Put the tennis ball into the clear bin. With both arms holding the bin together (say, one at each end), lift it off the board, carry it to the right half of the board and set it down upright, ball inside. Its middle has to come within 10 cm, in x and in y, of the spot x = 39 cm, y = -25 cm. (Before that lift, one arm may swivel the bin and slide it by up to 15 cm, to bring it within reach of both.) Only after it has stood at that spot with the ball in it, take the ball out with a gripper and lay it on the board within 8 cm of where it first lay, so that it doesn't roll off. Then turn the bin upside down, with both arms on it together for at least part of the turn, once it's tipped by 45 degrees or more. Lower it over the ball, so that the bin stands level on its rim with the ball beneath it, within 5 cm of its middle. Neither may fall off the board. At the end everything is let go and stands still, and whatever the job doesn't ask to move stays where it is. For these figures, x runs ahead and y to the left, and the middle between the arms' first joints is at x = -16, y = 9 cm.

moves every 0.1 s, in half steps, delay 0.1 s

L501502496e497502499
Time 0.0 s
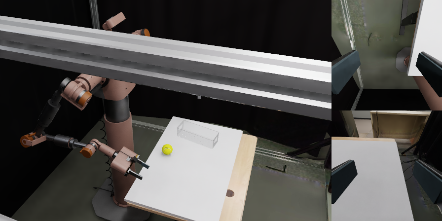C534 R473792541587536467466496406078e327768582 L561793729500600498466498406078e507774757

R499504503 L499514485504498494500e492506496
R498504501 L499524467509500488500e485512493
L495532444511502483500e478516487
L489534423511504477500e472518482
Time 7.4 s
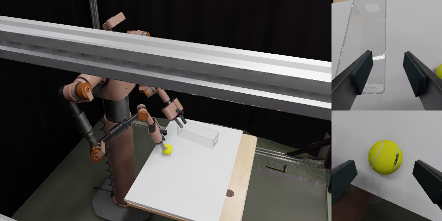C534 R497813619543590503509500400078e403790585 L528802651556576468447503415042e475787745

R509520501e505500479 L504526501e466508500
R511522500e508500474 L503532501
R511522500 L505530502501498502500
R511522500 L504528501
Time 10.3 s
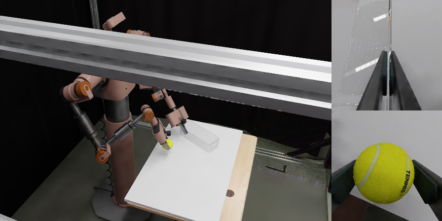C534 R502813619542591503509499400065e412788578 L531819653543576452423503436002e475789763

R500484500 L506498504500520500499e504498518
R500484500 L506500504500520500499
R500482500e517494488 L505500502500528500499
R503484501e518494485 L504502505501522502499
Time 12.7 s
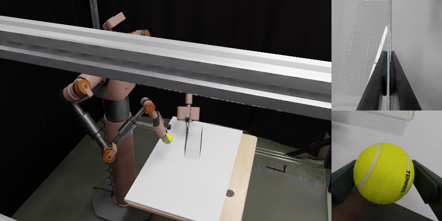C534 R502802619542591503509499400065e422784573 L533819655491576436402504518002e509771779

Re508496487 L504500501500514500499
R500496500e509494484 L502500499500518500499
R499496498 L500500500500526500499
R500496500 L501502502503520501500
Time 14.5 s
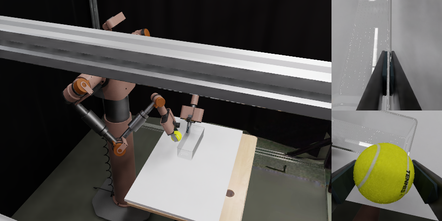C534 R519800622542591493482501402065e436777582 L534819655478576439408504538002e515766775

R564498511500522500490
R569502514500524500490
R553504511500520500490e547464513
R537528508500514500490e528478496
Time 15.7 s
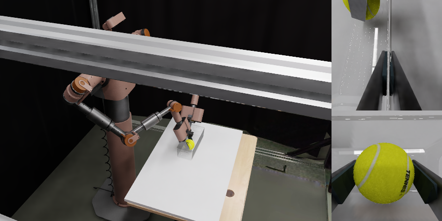C534 R536821625540590484462501407065e446771585 L534819655478576439408504538002e515766775

R498514501
R500508500500502500515e508494487
R500502500500502500515e510494486
R501498497497498499505
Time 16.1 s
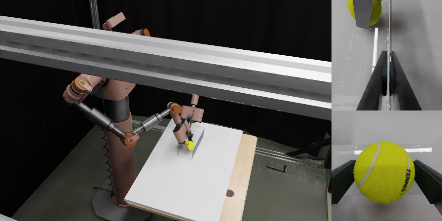C534 R536823625539591484462501408079e446772584 L534819655478576439408504538002e515766775

hold
hold
hold
R500488500
R500474500
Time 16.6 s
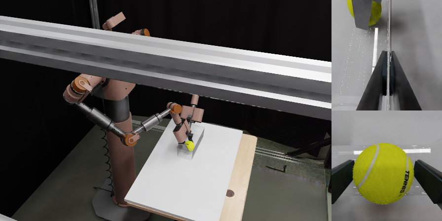C534 R536822625540590484462500408079e447771583 L534819655478576439408504538002e515766775

R500446494
R498424490
R493420475e525478463
R486426460e520482450
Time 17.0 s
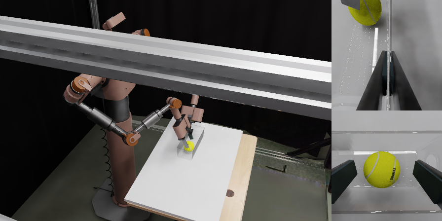C534 R535809623539591484462500407079e449769580 L534819655478576439408504538002e515766775

R488448462
R493468475
R496484489
R499496496
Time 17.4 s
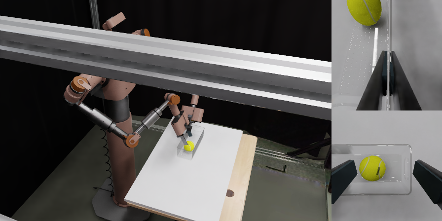C534 R533802617540590484462500407079e451767575 L534819655478576439408504538002e515766775

hold
hold
R496506489500500500460
R489510476500500500460
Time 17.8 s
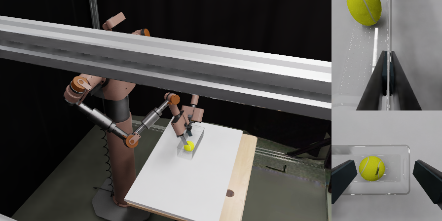C534 R533802616540590484462500407059e450767573 L534819655478576439408504538002e515766775

R483524457500500500478
R480532450500500500493
R483528459
R490530478
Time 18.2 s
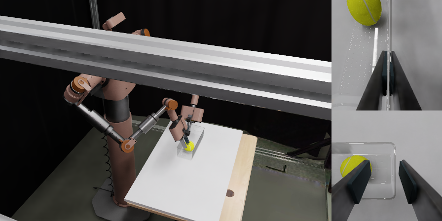C534 R529807607540590483462499408038e445770568 L534819655478576439408504538002e515766775

R494536489
R495536493
R497528492e493502486
R498522494e495500487
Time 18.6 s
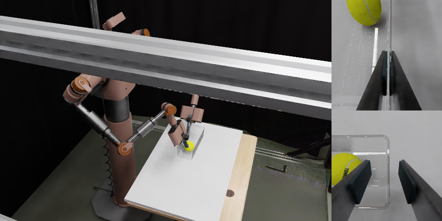C534 R528813606540590484462500408037e442772565 L534819655478576439408504538002e515766775

R498516494
R499514498500500500479
R498514501500500500479
R498516501500500500492
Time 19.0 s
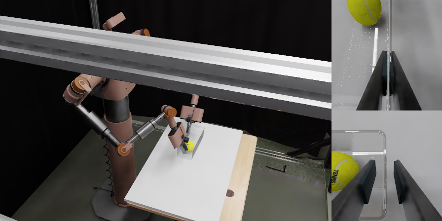C534 R528816606540590484462500407019e441773564 L534819655478576439408504538002e515766775

R500514500
R499514498
R500508500500500500483
R500502500500500500483
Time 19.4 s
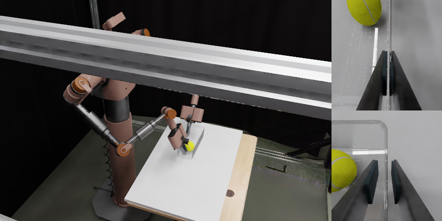C534 R528818606540590484463500407002e440773564 L534819655478576439408504538002e515766775

hold
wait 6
R500486500 L500484500
R499472498 L500470500
R491458480 L491458480
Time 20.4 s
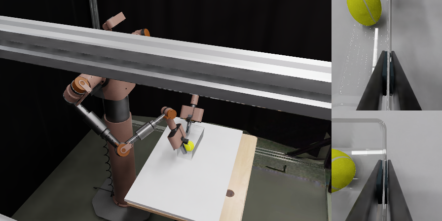C534 R527817606539591484462500407002e440773563 L533817656477576439408503538002e516766774

R488448462 L486450462
R488466460 L486466462
R490488465 L490486467e490512467
R490498472 L489496470e486516467
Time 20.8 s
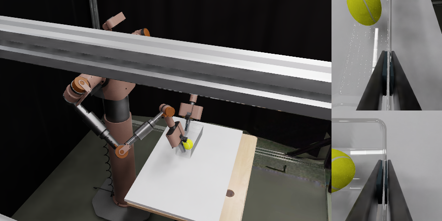C534 R525810600539591485462501407002e440772558 L531810649478577440408503538002e517765770

R490498472 L491496469
R489498470 L489498470
R489498470 L490498472
R489500470 L490496472
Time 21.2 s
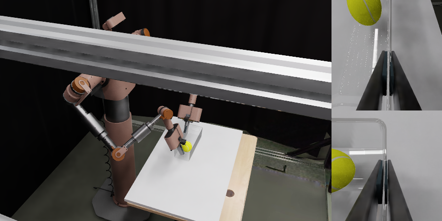C534 R523810594539591484463500407002e437772554 L528810643478576439408503538002e516767764

R493498479 L493496479e487512477
R493498479 L492496477e485512476
R491500474 L491496474
R489500470 L490498472
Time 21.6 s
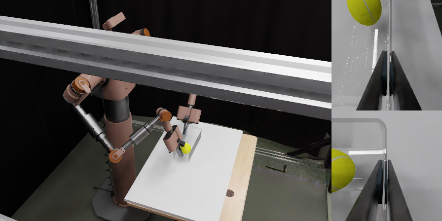C534 R521809589539591484462500407002e434773551 L527810639478577440408503538002e514768759

R489500470e481506490 L490498472
R490500472e481506490 L489498470
R490500472 L489498470e485510469
R491498469 L490498472e482510468
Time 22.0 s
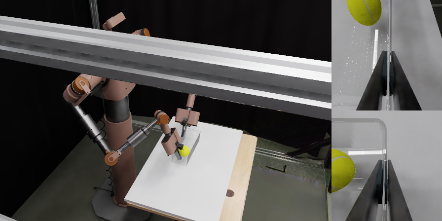C534 R519810584539591485462501407002e431774547 L525810633478577440408503538002e513769754

R491498476 L493496475
R491500476 L491498476
R491500474 L490498472
R489500470 L490498472
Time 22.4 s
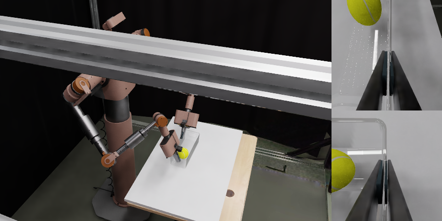C534 R517810579539591484463500407002e428774544 L522810628478576440408503538002e511770749

R489498470 L490498472
R490498472 L490498472
R490500472 L490498472
R489500470 L489498470
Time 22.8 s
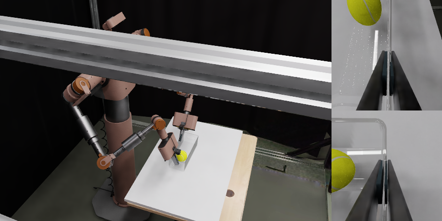C534 R514810573539591484463500407002e424773540 L520810623477576440408503538002e510770744

R491498476 L491498476
R493498475 L491498476
R492500473 L491498474
R489500470e480504490 L492498471
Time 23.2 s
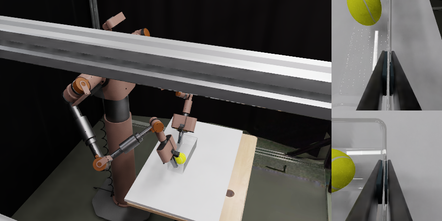C534 R513810568539591485463500407002e421773537 L518810617478576439407503538002e509769739

R489498470e480504492 L492496471
R489498470 L490498472
R490498472 L490498472
R490500472 L489498470
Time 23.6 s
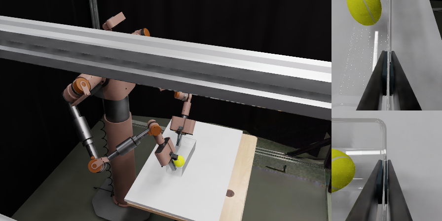C534 R510810562539591485463500407002e416773534 L516810612477576440408503538002e508768734

R491498476 L491498476
R491500476 L489498476
R491500474 L491498474
R490500472 L490498472
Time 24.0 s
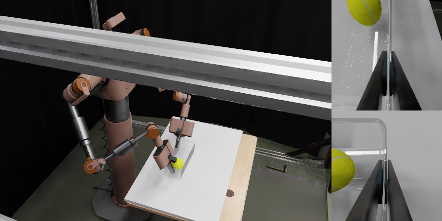C534 R508810557539591485463500407002e413772531 L514810607477576440408503538002e507767730

R490500472 L490498472
R489500470 L489500470
R489500470 L489500470
R489500470 L490500472e503486480
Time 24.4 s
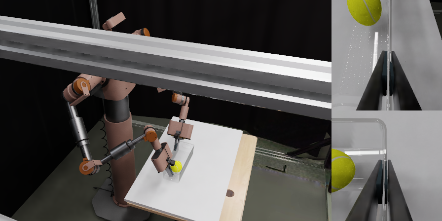C534 R506810552539591485463500407002e409771528 L512810601477576440408503538002e506765725

R492500477 L494498479e505488485
R493506479 L495504481
R492512477 L492512477
R491516476 L491514476
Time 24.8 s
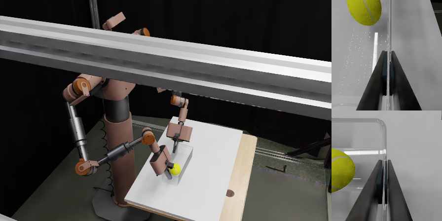C534 R505811547539591484462500407002e405771526 L510812597478576439408503538002e506764721

R491516476 L491514476
R491516476 L489514476
R491516476 L490514478
R493520481e482506504 L493518481
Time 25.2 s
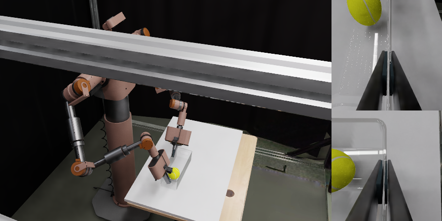C534 R503815543539591485463500407002e401770524 L508815592478576440408503538002e504762717

R495522485e484508508 L495522485
R494520489 L496518489
R498512494 L501512496
R500508500 L501506497
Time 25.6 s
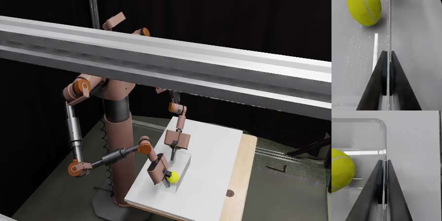C534 R502818540540590484462500407002e398771525 L508819590478576439408504538002e505760715

R501506502500500500525 L500504500500500500525
R500502500500500500525 L500500500500500500525
R499500498500500500511 L499500498500500500511
hold
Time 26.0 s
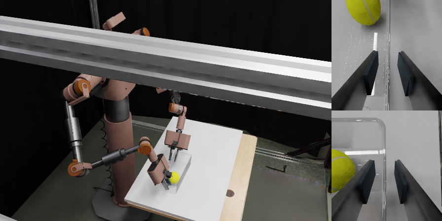C534 R503818540540590484462500407026e398771525 L508819590478576440408503538026e506760715

hold
hold
R498488501 L500490500
R498476501 L500482500
R502450506500500500540 L500466500
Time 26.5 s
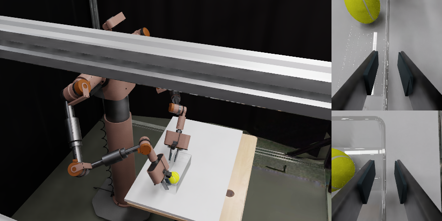C534 R502817540540590484462500407026e400771524 L508818590477577440407502538026e506760715

R506428511500500500540 L500452500e498502501
R516422526500500500532 L501446497497500499535e497500499
R521428541500500500512 L501446497498500501535
R520446537 L500460500500502500516
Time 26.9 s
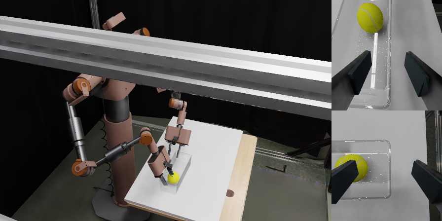C534 R504803544539591483461500408078e406769524 L507809590477577440408503538061e507759715

R513466525 L501474497
R507484512 L499488498
R501496504
hold
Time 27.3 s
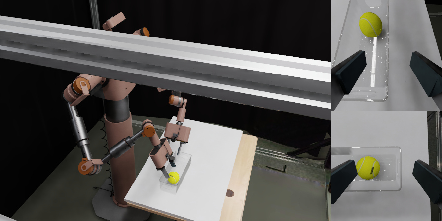C534 R506798548539591484462500408078e412769526 L508805590477577440408503539061e508758716

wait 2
L510504509497500503500e505506513
L538514535493502509500e515516541
L568518560484502514500e523524570
L590512574478498516500e527528588
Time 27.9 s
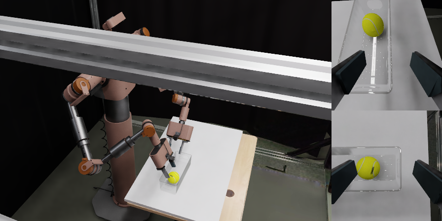C534 R506798548539591484462500408078e412769526 L514805596472571435409502541061e510760722

L592504573479494512500e522522584
L568500554484494508500e515514560
L532500525493496505500e505506526
L506500506
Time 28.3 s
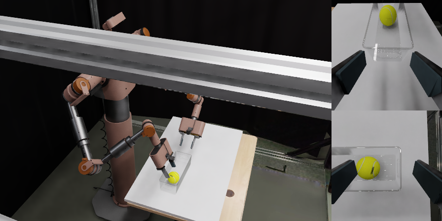C534 R506798548539591484462500408078e412769526 L529807607470562427407500538061e514763734

hold
hold
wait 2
R499506509
R498512518
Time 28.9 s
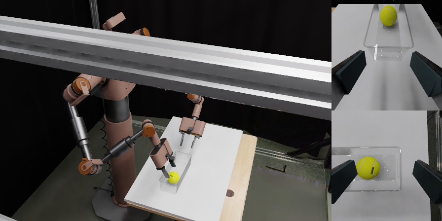C534 R506798548539591484462500408078e412769527 L529807607470561427407500538061e514764735

R496524537
R494536553
R497552552
R504560545
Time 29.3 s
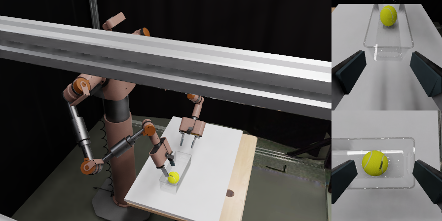C534 R505805557540590484462500408078e412772530 L529807607470561427407500538061e514764735

R504544528
R510546511
R521560499
R516546496
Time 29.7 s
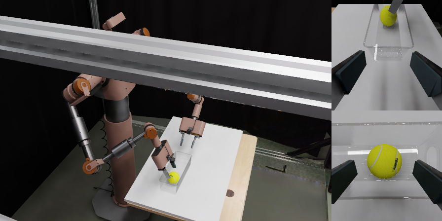C534 R508816560540590484462501408078e411775534 L529807607470561427407500538061e514764735

R512536498e493510515
R516536496e493510515
R509528497
R503514497
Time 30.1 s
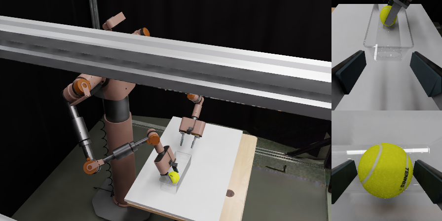C534 R511822559539591484461500408078e410776536 L529807607470561427407500538061e514764735

R500506500500500500478
R500502500500500500478
R500500500500500500492
R501500502500500500493
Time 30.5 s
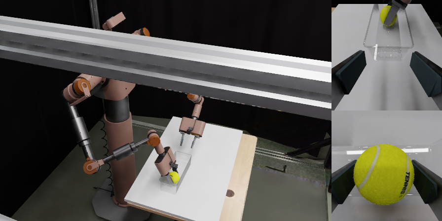C534 R511823559539591484462501408065e410776536 L529807607470561427407500538061e514764735

R500500500500500500493
R500488500
R500476500
R500450500
R502428499
R504418501
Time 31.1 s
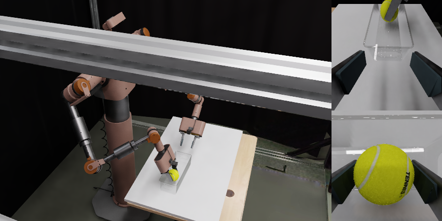C534 R510814559539591484461500408065e413775536 L529807607470561427407500538061e514764735

R504416499
R502440499
R503462501e515496505
R503482501e507502508
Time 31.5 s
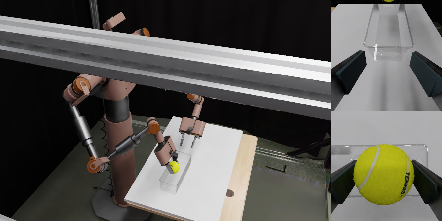C534 R511802559539591484462500408065e418772534 L529807607470561427407500538061e514764735

R503494501
hold
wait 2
R497500514
R492500526
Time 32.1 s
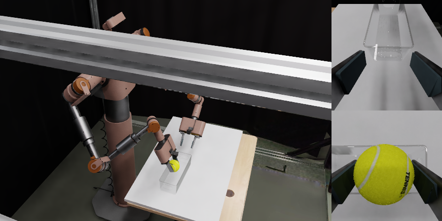C534 R511801560539591484462500408065e420773536 L529807607470561427407500538061e514764735

R486500550
R483502566
R484502563
R483502566
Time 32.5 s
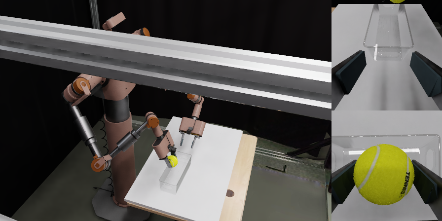C534 R508801571539591484461500408065e421775541 L529807607470561427407500538061e514764735

R483502570
R481502573
R481500571
R481502571
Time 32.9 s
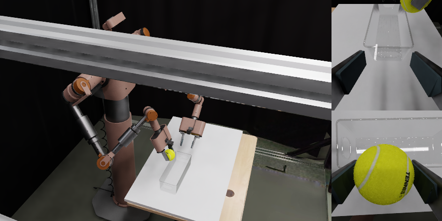C534 R504801585539591484461500408065e424778550 L529807607470561427407500538061e514764735

R483502572e508516557
R481504573e504516558
R480504573
R483504566
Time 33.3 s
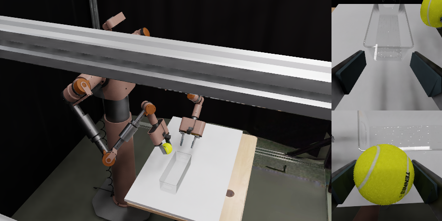C534 R500802599539591484461500408065e425781559 L529807607470561427407500538061e514764735

R487528553
R488552545
R491542527
R495546510
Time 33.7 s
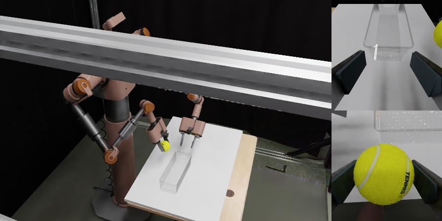C534 R497810608538591484462500408065e423783564 L529807607470561427407500538061e514764735

R500562500
R497566499
R497548499e468512505
R497540499e470510506
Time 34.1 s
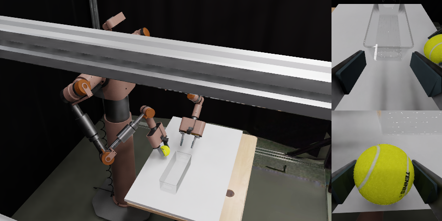C534 R498820608539591484462500407065e418785565 L529807607470561427407500538061e514764735

R496526501
R498514501
R500508500500500500515
R500502500500500500515
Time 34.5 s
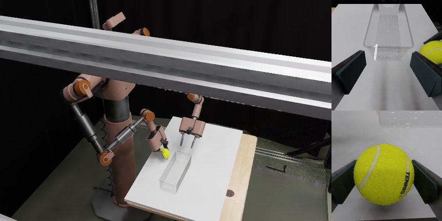C534 R498823608539591485462501408073e415786565 L529807607470561427407500538061e514764735

R500500500500500500505
hold
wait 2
R500490500
R500480500
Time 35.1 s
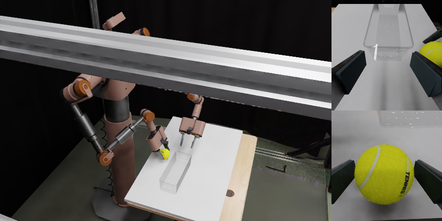C534 R498823608539591484462500408079e416786565 L529807607470561427407500538061e514764735

R500456500
R500436500
R503428501
R503428503
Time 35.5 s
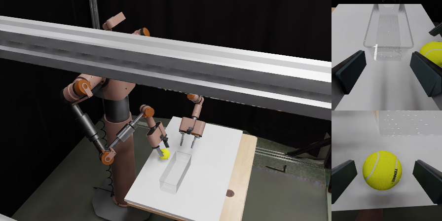C534 R497812607539591483461500408079e420784566 L529807607470561427407500538061e514764735

R503444503
R503464503e514496514
R501484502e503500509
R501496502
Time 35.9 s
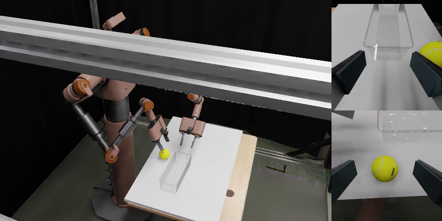C534 R498804608539591484462500408079e424783568 L529807607470561427407500538061e514764735

hold
hold
R499498492501494497500
R500496483501490496500
R501492461502480493500
